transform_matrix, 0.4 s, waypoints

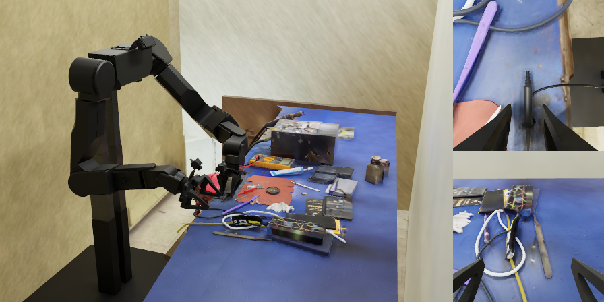R 445 -240 95, 94 -2 -35, -1 -100 2, 99. L 419 -24 20, -1 -42 -91, -100 5 -1, 35. Camera 1003 -1598 799, -33 88 -34, 94 35 0
right matrix: 0.348 -0.010 0.938 0.445 0.015 -1.000 -0.016 -0.240 0.937 0.019 -0.347 0.095; gripper: 0.099
left matrix: -0.048 -0.999 -0.013 0.419 -0.907 0.049 -0.419 -0.024 0.419 -0.008 -0.908 0.020; gripper: 0.035

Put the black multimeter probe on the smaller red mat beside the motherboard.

right matrix: 0.348 -0.010 0.937 0.444 0.015 -1.000 -0.016 -0.240 0.937 0.019 -0.348 0.093
left matrix: -0.044 -0.999 -0.019 0.418 -0.906 0.048 -0.420 -0.024 0.420 -0.001 -0.908 0.015; gripper: 0.000
